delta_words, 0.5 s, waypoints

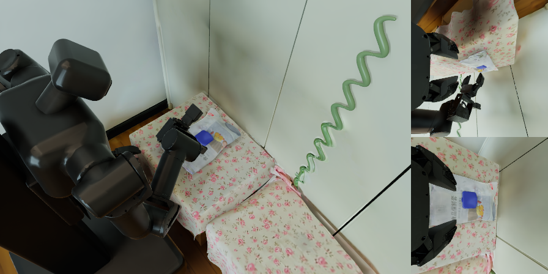R -33 1094 730, 39 84 38, 68 1 -73, 82. L -270 1057 638, 90 30 30, 32 -95 -3, 52. Camera 1174, 0 82 57, 100 0 0

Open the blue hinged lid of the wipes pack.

R left 2 down 10 away 27 tipnear 1 L left 5 down 16 near 24 tipnear 6 ccw 3 tipright 4 close 3
